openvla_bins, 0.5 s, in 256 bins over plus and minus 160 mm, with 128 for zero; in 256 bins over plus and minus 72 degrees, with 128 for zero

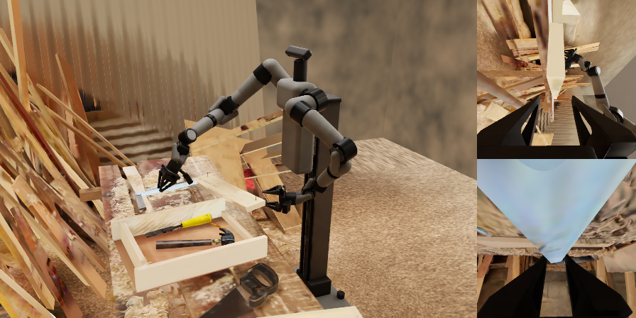R -335 125 1947, -53 85 6, 40 31 -86, 30. L 116 171 1977, -100 -2 4, 0 -94 -34, 55. Camera 852, 0 -94 -34

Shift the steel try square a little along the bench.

128 128 130 128 128 128 0 128 128 128 128 128 128 160
